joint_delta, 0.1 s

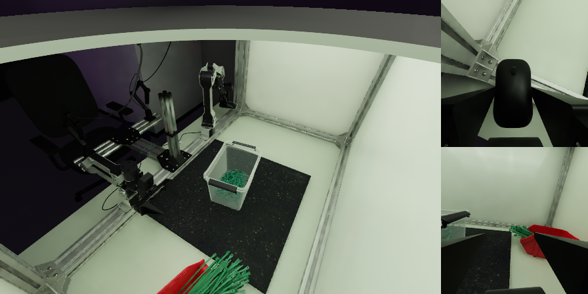R joints 1 1 0 -1 -1 -6, 243 -287 177, 100 3 -6, 4 -99 11, 88. L joints 110 87 61 -63 22 86, -22 554 108, 34 13 -93, 39 -92 2, 64. Camera 632 -569 820, -41 65 -64, 85 53 0

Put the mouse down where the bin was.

L422452466516493433459
